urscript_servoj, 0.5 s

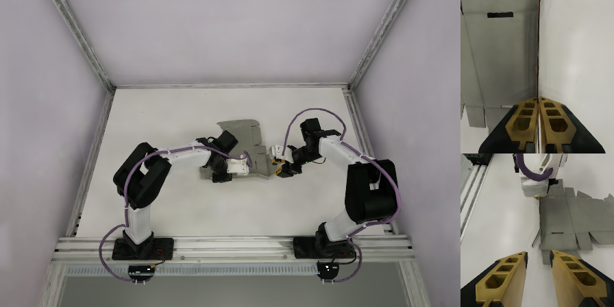R joints 8 91 55 -46 -42 -81, 265 -155 101, -1 68 -74, 100 3 2, 32. L joints -43 109 68 -34 10 43, 264 20 31, 5 -28 -96, -100 -4 -4, 1. Camera -157 11 955, 49 0 -87, -1 -100 0
servoj([0.1329, 1.5922, 0.9572, -0.8092, -0.7393, -1.4176]) # right
rq_move(168) # right
servoj([-0.7531, 1.9106, 1.1841, -0.5973, 0.1764, 0.7590]) # left
rq_move(251) # left

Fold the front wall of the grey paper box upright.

servoj([0.1149, 1.6064, 0.9739, -0.8615, -0.7816, -1.4614]) # right
servoj([-0.7504, 1.9165, 1.1851, -0.6568, 0.1749, 0.7676]) # left
rq_move(255) # left
